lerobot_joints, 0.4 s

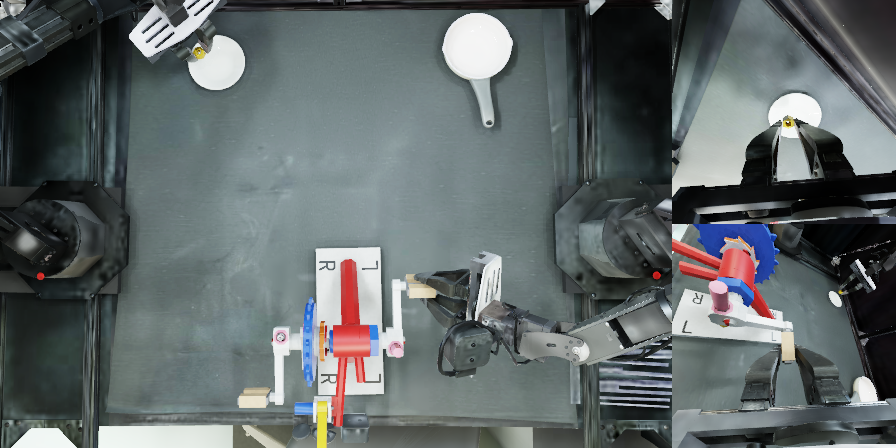R joints 34 -15 51 -75 43 77, -70 -121 143, 27 77 -58, 90 1 43, 16. L joints 55 17 12 1 62 -78, 319 239 51, -1 3 -100, 67 -75 -3, 17. Camera -21 -3 832, 6 1 -100, 0 -100 -1
{"right_j1.pos": 34.3, "right_j2.pos": -14.5, "right_j3.pos": 50.9, "right_j4.pos": -75.2, "right_j5.pos": 43.3, "right_j6.pos": 77.1, "right_grip.pos": 26, "left_j1.pos": 55.2, "left_j2.pos": 16.8, "left_j3.pos": 11.9, "left_j4.pos": 0.8, "left_j5.pos": 61.9, "left_j6.pos": -78.2, "left_grip.pos": 28}

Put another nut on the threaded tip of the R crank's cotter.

{"right_j1.pos": 34.3, "right_j2.pos": -14.5, "right_j3.pos": 51.2, "right_j4.pos": -75.2, "right_j5.pos": 43.3, "right_j6.pos": 77.4, "right_grip.pos": 24, "left_j1.pos": 54.9, "left_j2.pos": 15.6, "left_j3.pos": 11.5, "left_j4.pos": 1.0, "left_j5.pos": 61.7, "left_j6.pos": -78.5, "left_grip.pos": 0}
